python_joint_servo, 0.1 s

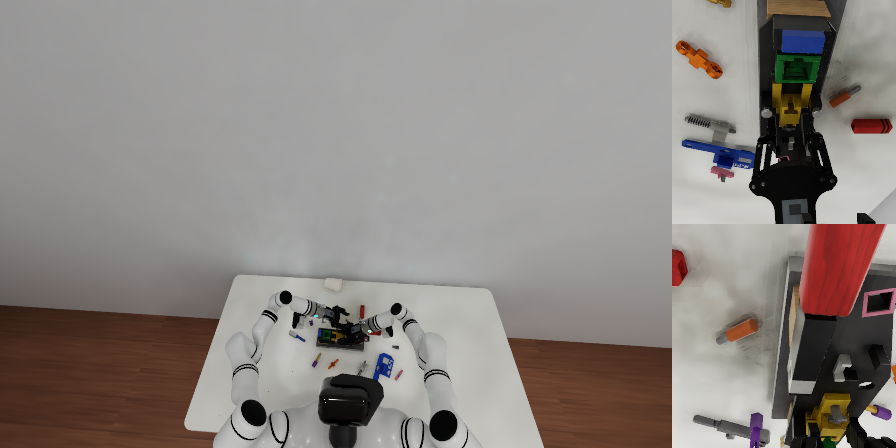R joints 61 108 -132 -19 124 62 -284, 374 18 88, -4 71 -70, -100 -5 1, 28. L joints -51 -99 107 48 -100 -67 -96, 408 1 184, 0 -81 -59, 100 -3 4, 43. Camera -51 22 1338, 66 3 -75, 4 -100 0
right.servo_j([1.059, 1.882, -2.305, -0.332, 2.158, 1.075, -4.955])
right.gripper.move(0.028)
left.servo_j([-0.896, -1.729, 1.870, 0.830, -1.745, -1.177, -1.681])
left.gripper.move(0.043)

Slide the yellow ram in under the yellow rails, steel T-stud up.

right.servo_j([1.022, 1.796, -2.336, -0.523, 2.130, 1.034, -4.838])
right.gripper.move(0.035)
left.gripper.move(0.044)
